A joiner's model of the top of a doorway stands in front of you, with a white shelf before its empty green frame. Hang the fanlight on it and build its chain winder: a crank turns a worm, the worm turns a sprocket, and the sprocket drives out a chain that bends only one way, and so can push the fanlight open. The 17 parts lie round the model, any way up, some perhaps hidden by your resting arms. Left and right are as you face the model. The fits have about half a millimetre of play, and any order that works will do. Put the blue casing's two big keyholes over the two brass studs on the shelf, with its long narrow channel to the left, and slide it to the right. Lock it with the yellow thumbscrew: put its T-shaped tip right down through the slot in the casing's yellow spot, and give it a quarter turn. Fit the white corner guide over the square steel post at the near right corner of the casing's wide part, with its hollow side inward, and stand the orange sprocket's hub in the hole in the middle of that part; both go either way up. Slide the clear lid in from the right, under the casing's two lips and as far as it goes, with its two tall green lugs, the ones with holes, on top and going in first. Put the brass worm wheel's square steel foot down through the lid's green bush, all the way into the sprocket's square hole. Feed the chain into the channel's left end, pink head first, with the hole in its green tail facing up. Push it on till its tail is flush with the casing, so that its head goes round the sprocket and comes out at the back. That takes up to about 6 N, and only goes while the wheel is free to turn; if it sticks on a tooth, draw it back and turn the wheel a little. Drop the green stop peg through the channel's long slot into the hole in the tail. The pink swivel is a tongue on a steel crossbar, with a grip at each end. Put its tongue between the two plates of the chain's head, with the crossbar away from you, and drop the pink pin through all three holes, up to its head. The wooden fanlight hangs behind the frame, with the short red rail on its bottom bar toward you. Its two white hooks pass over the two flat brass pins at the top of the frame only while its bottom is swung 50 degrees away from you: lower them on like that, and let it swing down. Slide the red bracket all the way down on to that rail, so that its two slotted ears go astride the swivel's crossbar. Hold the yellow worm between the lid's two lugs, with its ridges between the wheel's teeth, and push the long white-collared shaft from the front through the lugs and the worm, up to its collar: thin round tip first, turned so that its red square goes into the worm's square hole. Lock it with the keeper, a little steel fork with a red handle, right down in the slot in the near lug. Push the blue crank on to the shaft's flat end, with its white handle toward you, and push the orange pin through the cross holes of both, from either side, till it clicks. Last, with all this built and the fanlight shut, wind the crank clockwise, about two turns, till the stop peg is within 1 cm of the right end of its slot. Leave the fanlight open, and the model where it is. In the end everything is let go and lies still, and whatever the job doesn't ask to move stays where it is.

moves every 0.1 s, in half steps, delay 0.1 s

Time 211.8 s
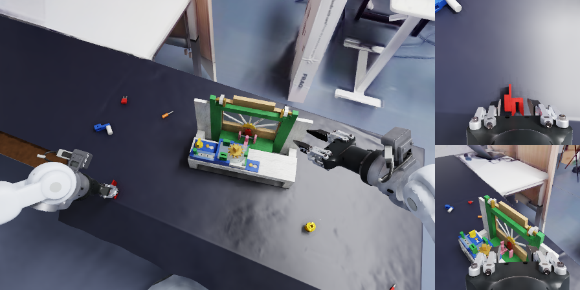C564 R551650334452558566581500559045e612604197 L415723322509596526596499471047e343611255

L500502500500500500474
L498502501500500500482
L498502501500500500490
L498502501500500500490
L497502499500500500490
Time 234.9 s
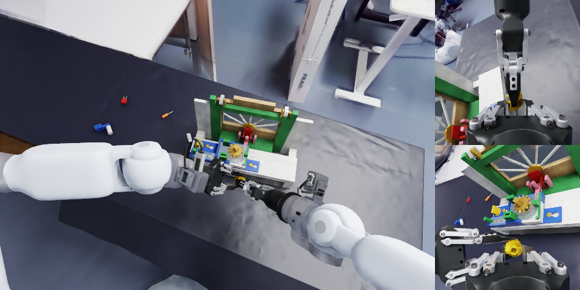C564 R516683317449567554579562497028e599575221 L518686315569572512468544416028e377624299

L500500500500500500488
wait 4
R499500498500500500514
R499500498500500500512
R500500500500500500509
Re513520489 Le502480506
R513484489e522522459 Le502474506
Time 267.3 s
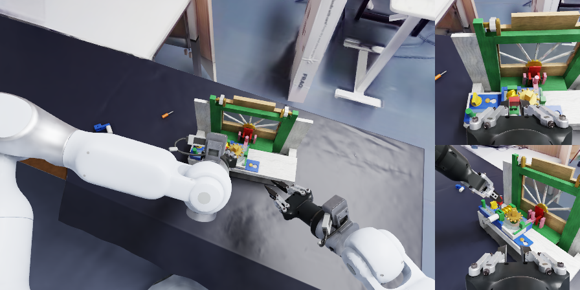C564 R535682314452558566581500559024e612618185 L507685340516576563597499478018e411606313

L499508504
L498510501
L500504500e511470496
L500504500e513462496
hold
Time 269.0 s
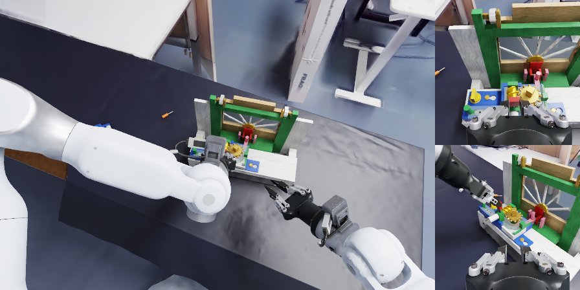C564 R535682314452558566581500559024e612618185 L507688341515576563597499478018e416592312

L500516500
L500514500
L500512500
L500512500
L500510500
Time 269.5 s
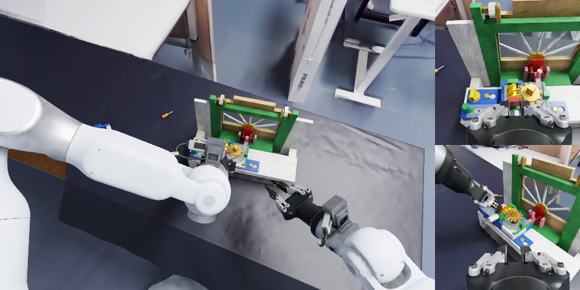C564 R535682314452558566581500559024e612618185 L507691341515576563597499478018e416594312

L500506500
L500504500
L500504500
L500504500
L500500500
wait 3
L500500500500500500514
L500500500500500500507
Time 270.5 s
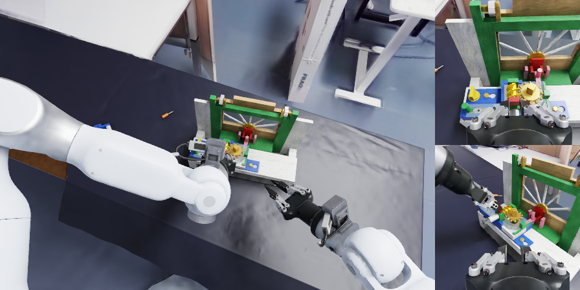C564 R535682314452558566581500559024e612618185 L507692341515576564597499478018e417594312

hold
hold
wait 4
L498486488
L494470475
L486460471
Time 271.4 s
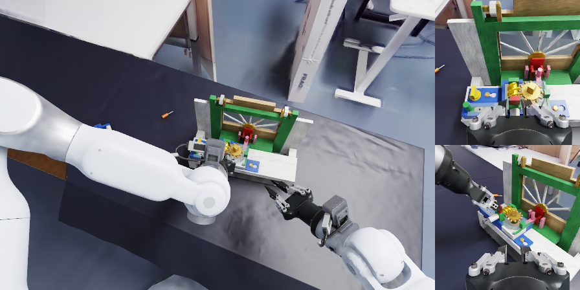C564 R535682314452558566581500559024e612618185 L506690339515576563598499478024e416592312

L479460475500498500500
L435476507497488499540
L398490534496482499540
L373500549494478502533
L378500545494480502514
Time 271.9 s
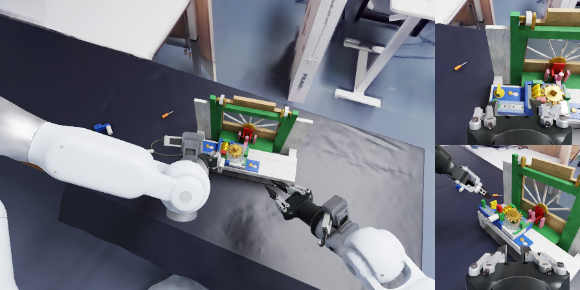C564 R535682314452558566581500559024e612618185 L490684341509577563599499487060e402589308

L376504546494480500505
L378506545494480500500
L379514547494480502500e409534457
L381518548496478501500e418540458
L381532547494478500500
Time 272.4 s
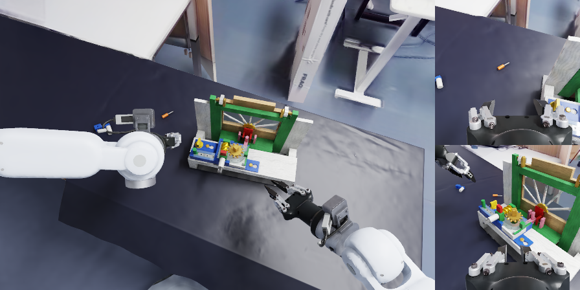C564 R535682314452558566581500559024e612618185 L459686354497580560600499505069e378593298

L384536545494480500500
L382546544494480502500
L384552543494480502500
L384560543494480502500
L382564544494480502500e471540476
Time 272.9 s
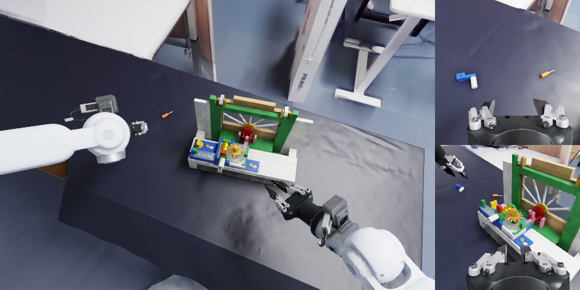C564 R535682314452558566581500559024e612618185 L431696365488583554597500522069e364600289

L383566541494480502500e477542480
L386566543494480502500
L401554538494482502500
L413546529497484503500
L437534519497490503500
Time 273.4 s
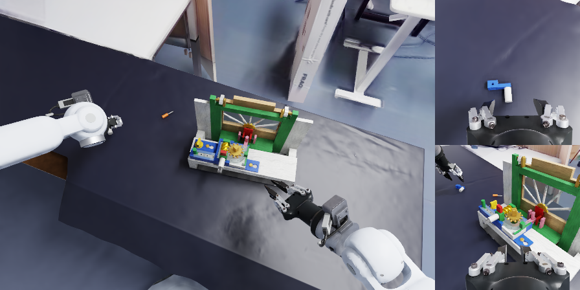C564 R535682314452558566581500559024e612618185 L405711376479585548593502538069e360607285

L453528512496494501500e497518497
L477514508e497516497
L490504501
hold
hold
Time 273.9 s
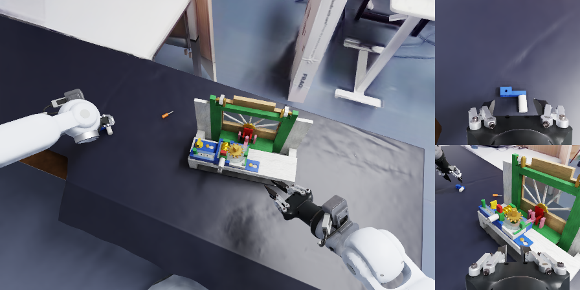C564 R535682314452558566581500559024e612618185 L397715379477586546591503541069e360610285

hold
L494520508
L491536516
L487538517
L487530513
L491524511
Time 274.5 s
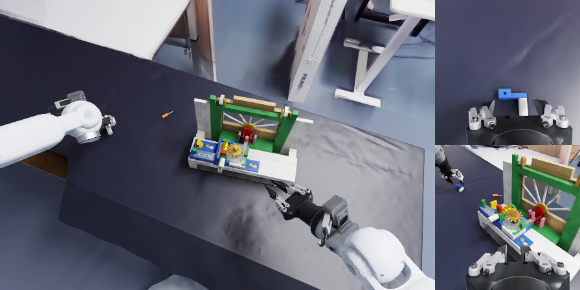C564 R535682314452558566581500559024e612618185 L396721381477586546591503541069e362611287

L492520509
L492516507
L494514506
L496514506
L496514506
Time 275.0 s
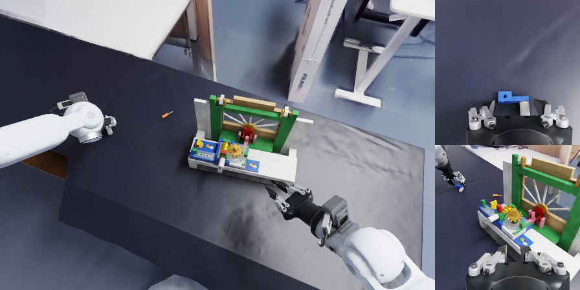C564 R535682314452558566581500559024e612618185 L395725383477586546591503541069e364612289

L494514506
L495510504
L496506501
hold
L500502500501500502474
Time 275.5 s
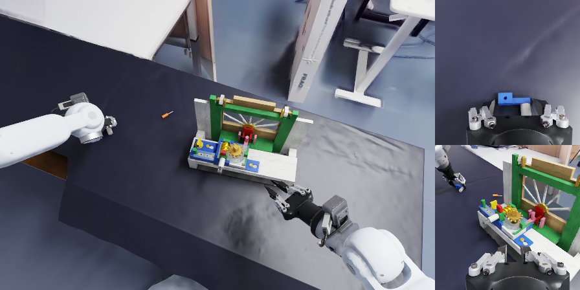C564 R535682314452558566581500559024e612618185 L394727384477586545591503541069e365613290

L500502500501500502474
L499502498501500502482
L499502498500500500490
L499502498500500500490
L499502498500500500490
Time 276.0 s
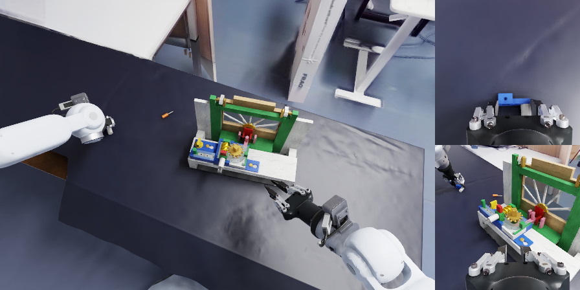C564 R535682314452558566581500559024e612618185 L394727385476585546591503541054e365613290

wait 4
L499484498
L499468498
L520448496501502497490
L542438488503506495490
L585448463504512488490
L614460443504518482490
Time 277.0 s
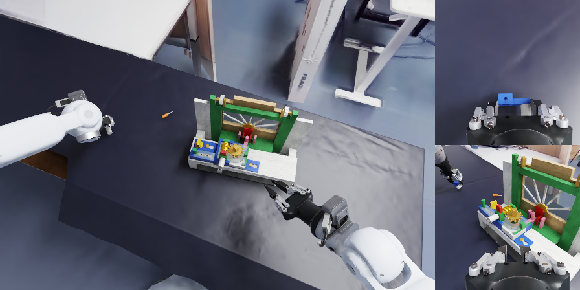C564 R535682314452558566581500559024e612618185 L399719380479586546592502539054e362611287

L629468431502522482490e477512474
L630464435504520482490e483518480
L631468433504520480490
L626468430502520482490
L624468431503520484490
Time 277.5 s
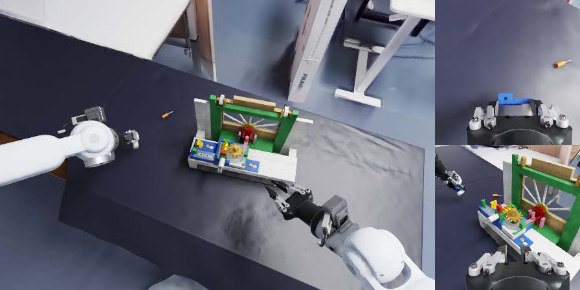C564 R535682314452558566581500559024e612618185 L429712362501587550596486523054e357612282

L626468430502520482490
L628470429502522482490e510520511
L626470430502520482490e514528516
L626470428504520482490
L626468428504520482490
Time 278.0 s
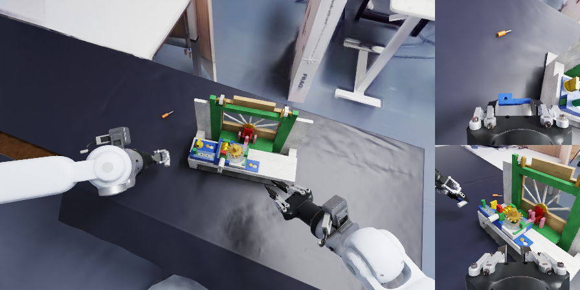C564 R535682314452558566581500559024e612618185 L461706344522584549596472505054e360616285

L626470428502520482490
L626468430502522482490
L624468429502522482490e549538538
L624468429502520482490e556548540
L606474445501516485490
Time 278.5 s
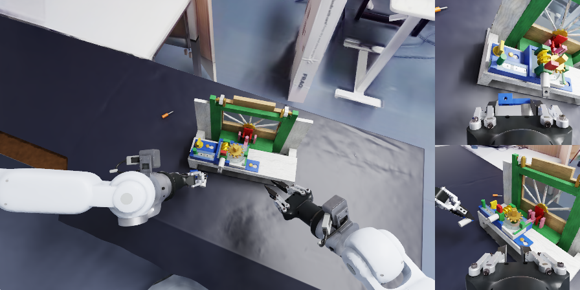C564 R535682314452558566581500559024e612618185 L492699324543578545590457488054e370621294

L587478462502512489490
L547484495504506492490
L518492515
L505494526
L504494520
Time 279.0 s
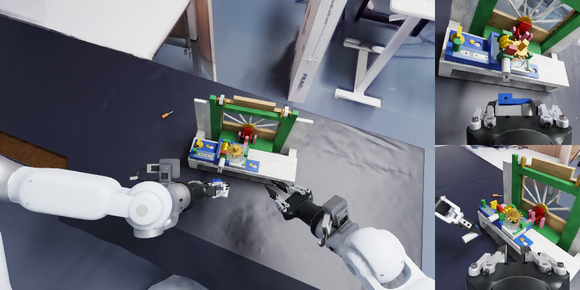C564 R535682314452558566581500559024e612618185 L506696318552575541585452481054e378625300

L504492511
L504492507
L504492507
L504492507
L504492507
L502494506
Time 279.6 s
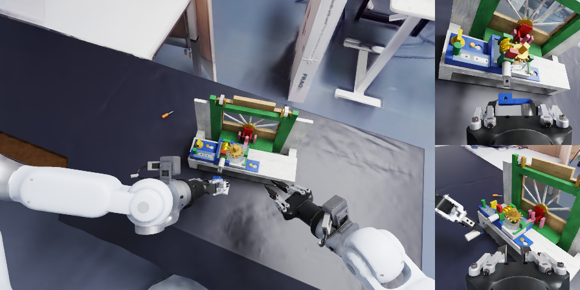C564 R535682314452558566581500559024e612618185 L507696320552575542585452481054e378625300

L501496504
hold
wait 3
L502500506499500503490
L502500512499500504490
L502498512
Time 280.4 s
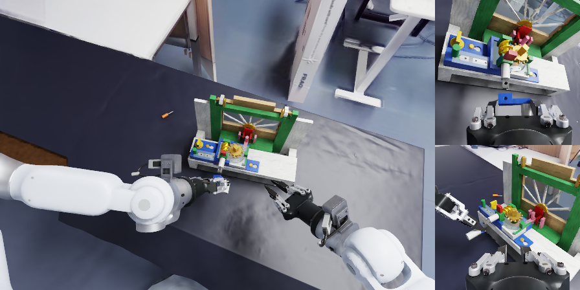C564 R535682314452558566581500559024e612618185 L507696321551575542586452481054e379625300

L501500508501498502490
L502500506
L502500506
L499500504
L501500502
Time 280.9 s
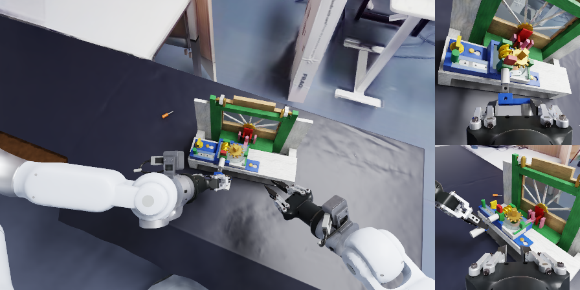C564 R535682314452558566581500559024e612618185 L507696323550576542586453481054e380624301

L501500502
L502500506
L501500510
L503500514
L503500516
L503500516
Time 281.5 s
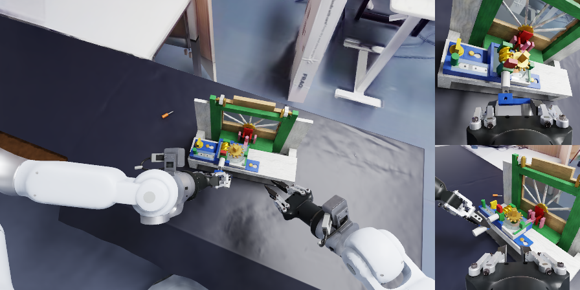C564 R535682314452558566581500559024e612618185 L508696325550576542586453481054e381624301

L503500514
L503500509
L503500508
L502500506
hold
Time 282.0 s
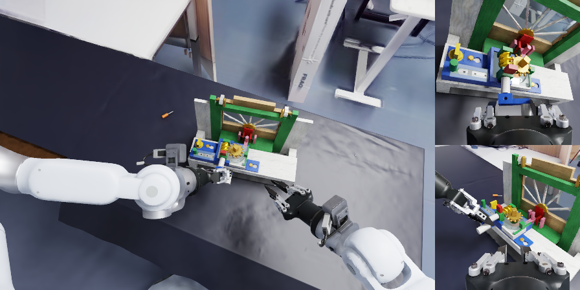C564 R535682314452558566581500559024e612618185 L508696327550576542587453481054e381624302

hold
hold
L500500500500500500514
L500500500500500500509
L500500500500500500505
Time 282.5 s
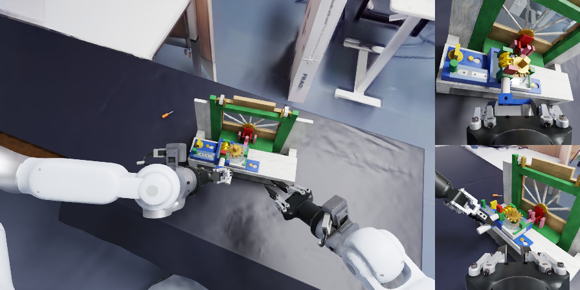C564 R535682314452558566581500559024e612618185 L508696328550576542587453481059e381624302

hold
L490484491
L480470484
L467464484501502502500
L459468486501504504500
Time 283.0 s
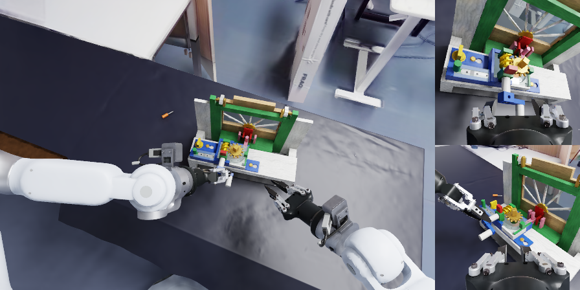C564 R535682314452558566581500559024e612618185 L506692326550576542587454481062e378622299

L427498516508516510465
L399530545511526515465
L380550564511524520476e418500424
L384548564511524520493e435502431
L395546571510522518500
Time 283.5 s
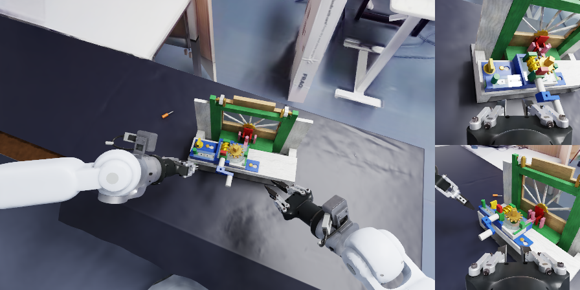C564 R535682314452558566581500559024e612618185 L485695333549578538585466460028e362619287

L401544582510522518500
L409546594508520518500
L417544604508518516500
L429538615509518514500
L433536620509516514500
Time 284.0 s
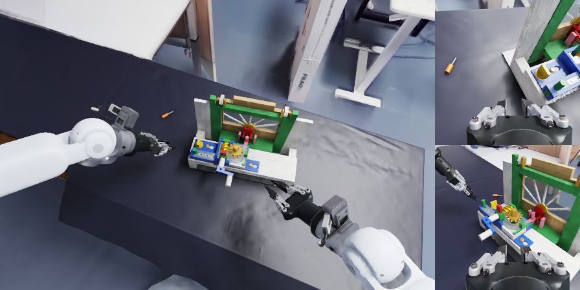C564 R535682314452558566581500559024e612618185 L464705355546581535577483438027e357618282

L436534623510516516500
L436536623508516516500
L443532606506514513500
L448526591506510511500
L461520566505506509500e534480533
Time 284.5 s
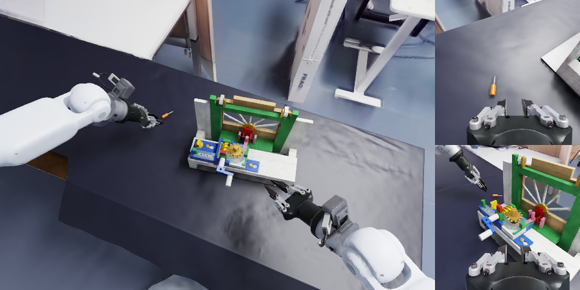C564 R535682314452558566581500559024e612618185 L450713383543584533566496425027e366619291

L474514547504504505500e528478526
L482508521
L488506508
L496502501
L497504499
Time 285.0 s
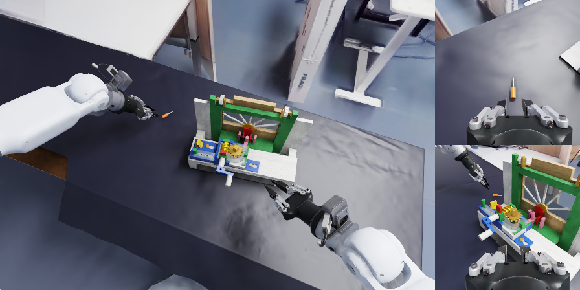C564 R535682314452558566581500559024e612618185 L446715391541584534564499423027e371616295

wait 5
L508522506509504490500
L514538510515506482500
L501546504510502486500
L503532508507500489500
L510522509506500492500
L509520508503500495500
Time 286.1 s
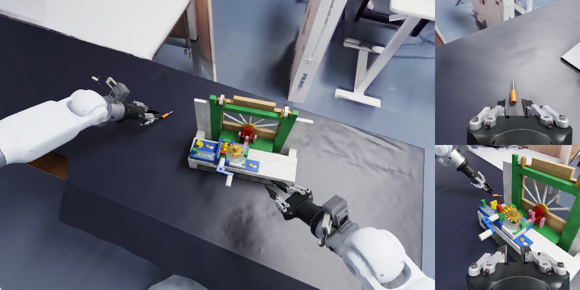C564 R535682314452558566581500559024e612618185 L449722393552575540562500421027e370621294

L508516506503500495500
L506512506
L508512506
L511508507
L511508507
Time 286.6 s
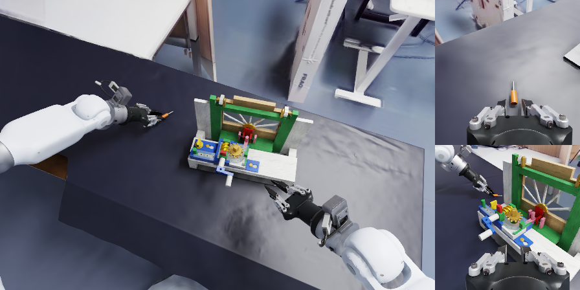C564 R535682314452558566581500559024e612618185 L451726395554573542561500421027e372624296

L506508506
L504504505
hold
L500500500498500501474
L502500499498500501474
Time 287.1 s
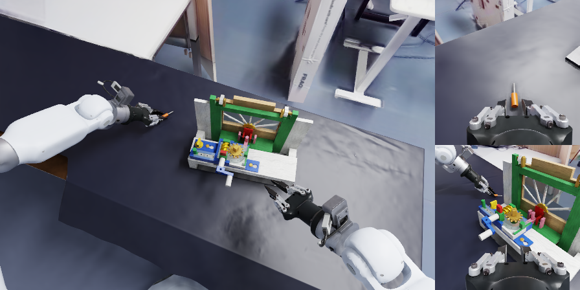C564 R535682314452558566581500559024e612618185 L452727396554573542561500421021e374625297

L502500499500500500485
L500498500500500500492
L500500500500500500492
L500500500500500500492
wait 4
L500484500
L500468500
L504440492508504504492
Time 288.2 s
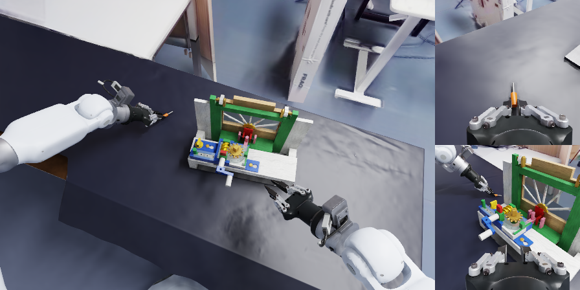C564 R535682314452558566581500559024e612618185 L452726395553574541561500421010e372623296

L508424478516510509491
L519412449530522520491
L526408426541530528491
L536408412542534530491
L537408409542536530491
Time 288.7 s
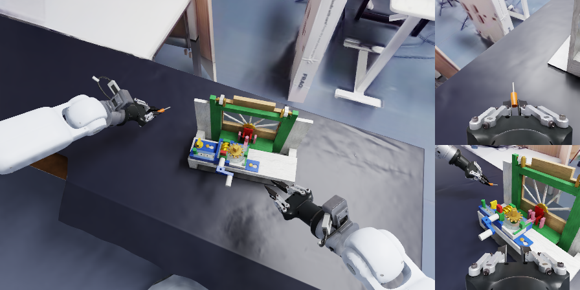C564 R535682314452558566581500559024e612618185 L452706387547571552546531417010e361615286

L536414414543536528491e455492441
L535422416545536527491e460500444
L536434425544536525491
L535442429544536525491
L531458435544536523491
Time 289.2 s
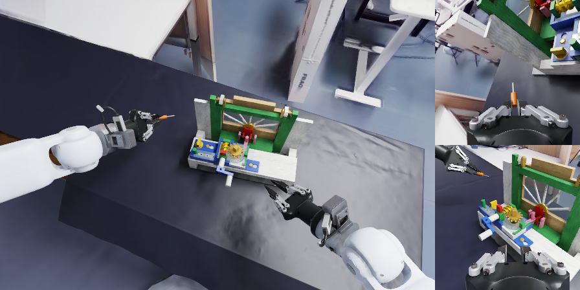C564 R535682314452558566581500559024e612618185 L459686368548559565505572431010e351613273

L534468438543538521491
L534484444543538521491
L533492449543538521491
L531506449541540522491
L531508454539540521491
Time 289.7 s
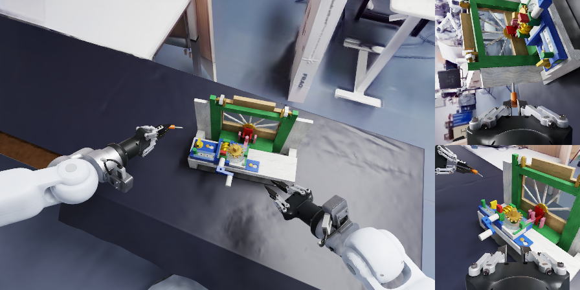C564 R535682314452558566581500559024e612618185 L468678356561541568469591472010e347613266

L528512457539540521491
L525510462539542521491
L525512462537542521491
L524508465537542521491
L528508463535544524491
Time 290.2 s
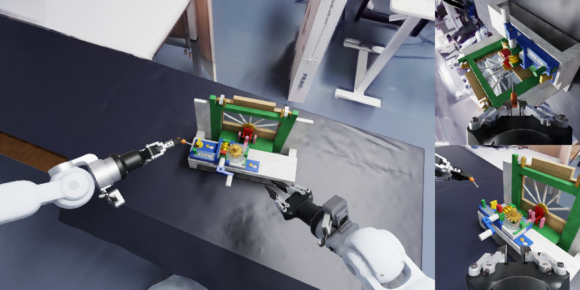C564 R535682314452558566581500559024e612618185 L477678345579531553451584523010e347613265

L528504465535544524491
L531500466535546522491
L530500469534546525491
L532498475534546526491e512506523
L534496476532546527491e517508532
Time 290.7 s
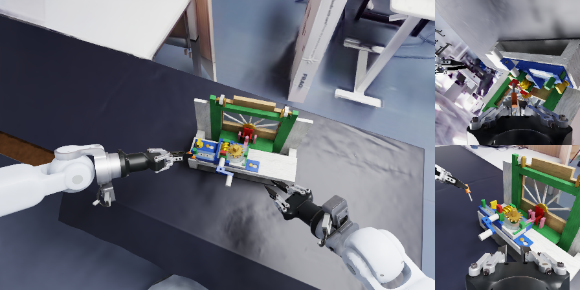C564 R535682314452558566581500559024e612618185 L485679334589538527455557568010e349612269

L536498482529546528491
L539498485529546530491
L542494492530544532491
L542494494527544535491
L546492499525544536491
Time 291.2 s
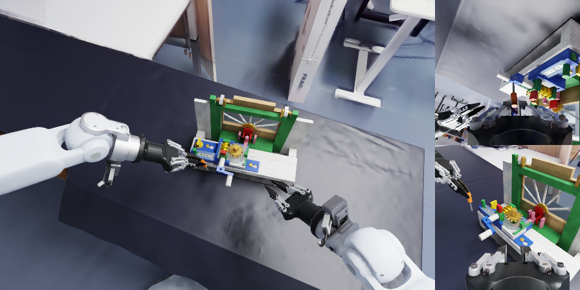C564 R535682314452558566581500559024e612618185 L495680328580560502479526594010e359610283

L547492503525544538491
L546494506526544540491
L546496506524542540491
L534504507520534533491
L526508508517526526491
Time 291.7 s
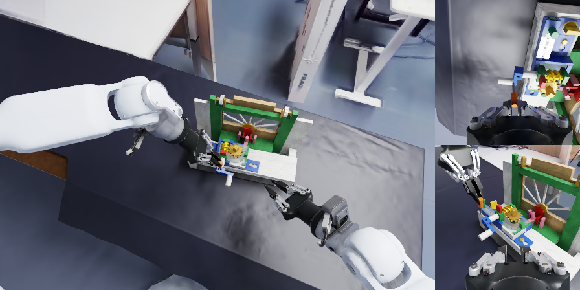C564 R535682314452558566581500559024e612618185 L507680327553584490514503599010e382598301

L508516510509512514491e551456512
L499516504e522468501
L488518508
L494512502
L498506501
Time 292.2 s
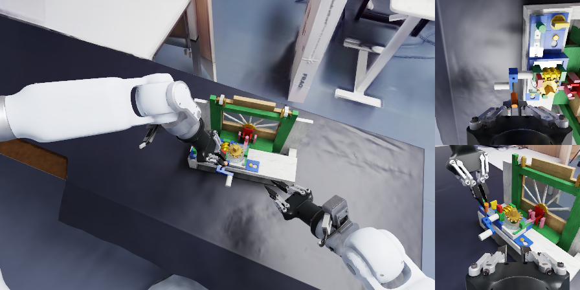C564 R535682314452558566581500559024e612618185 L508683328544589491522499597010e392590305

L498506501e506488500
L498504501e506488500
hold
hold
hold
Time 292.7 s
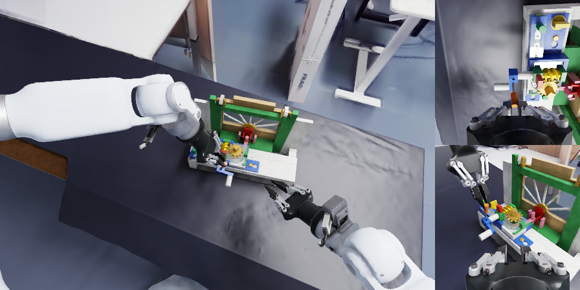C564 R535682314452558566581500559024e612618185 L508683328544589491522499597010e392589305

hold
L498506501499498498491
L496512501
L495512497499500496491
L499508496
L497506499e508480497
L499506498e512476498
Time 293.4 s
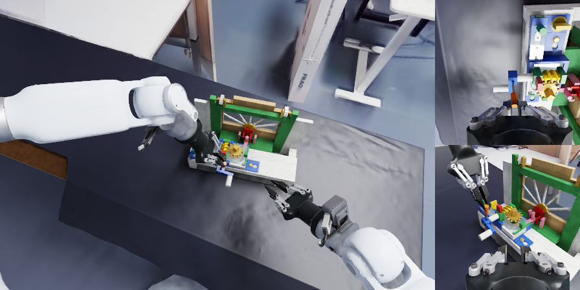C564 R535682314452558566581500559024e612618185 L508685329547588491522499598010e391590305

L496504501
L497504499
L500504500
L500508500
L497512499e509490501
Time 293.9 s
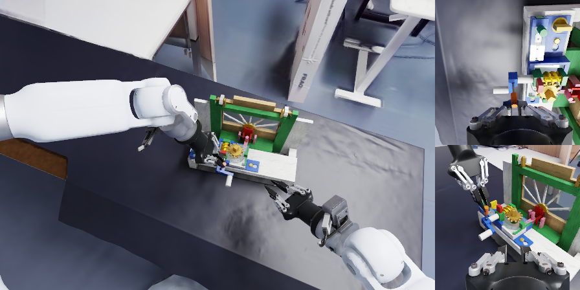C564 R535682314452558566581500559024e612618185 L508686329546588491522498598010e393587304

L497516499e511490501
L496514501
L496516499
L496518499
L496518499
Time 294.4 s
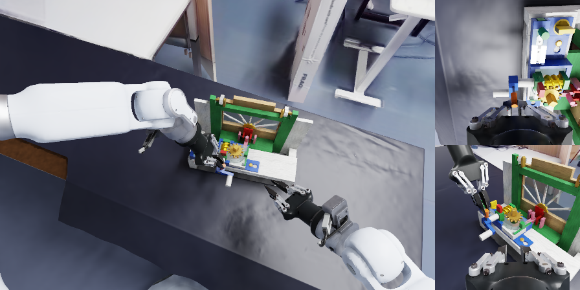C564 R535682314452558566581500559024e612618185 L507689329546588491522498598010e394586304

L496518499
L496514501
L496512501
L496510501
L496510499e506494500
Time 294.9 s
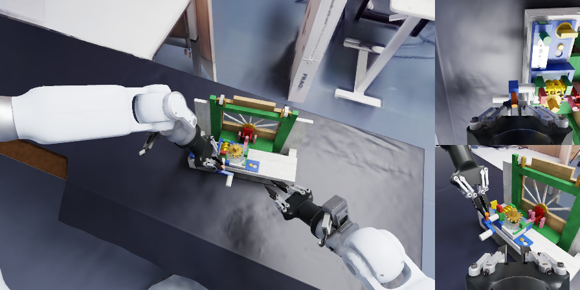C564 R535682314452558566581500559024e612618185 L507691329546588491522499598010e394587305

L497508499e506492500
L498506501
L498504501
L498504501
L498504501
L498504501
L498504501
L498504501
R490504501491508510510 L498504501501500502514
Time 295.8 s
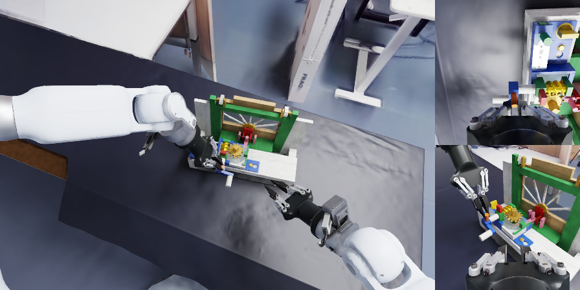C564 R535682314452558566581500559024e612618186 L507692329547588491522499598010e395587305

R477510501482518516510 L498504501501500502508
R461516503472526524507 L498502501500500500505
R450520502465532533500 L500498500
R447518505465534533500 L492482503
R448520503463534534500 L484466503
